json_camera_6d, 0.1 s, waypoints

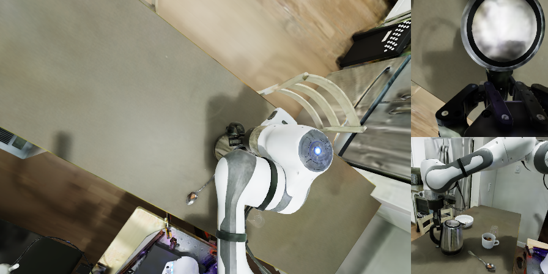R 120 0 650, -19 -6 98, -97 14 -18, 27. Camera 771, 19 14 -97
{"arm": {"position": [0.120, 0.000, 0.650], "rotation": [0.123, 0.989, 0.083, -0.975, 0.136, -0.177], "gripper": 0.027}}

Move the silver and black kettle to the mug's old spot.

{"arm": {"position": [0.126, -0.007, 0.653], "rotation": [0.105, 0.991, 0.078, -0.978, 0.117, -0.174], "gripper": 0.045}}
